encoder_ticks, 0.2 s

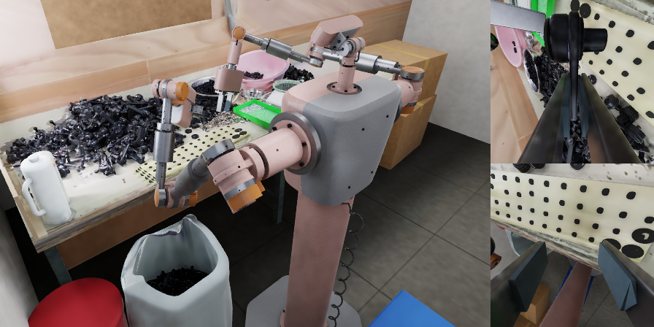R joints -1 95 29 -46 85 97 35, 526 16 152, -7 35 -93, 26 -90 -35, 46. L joints -131 -88 114 -122 -43 104 90, 523 148 170, 40 -65 -65, -36 54 -76, 6. Camera -487 752 740, 63 -53 -56, -64 -77 0
2031,3130,2374,1519,3016,3150,2452,46,562,1047,3349,660,1557,3230,3070,6

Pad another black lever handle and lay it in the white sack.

2024,3112,2345,1482,2996,3148,2479,46,562,1047,3349,660,1557,3230,3070,0
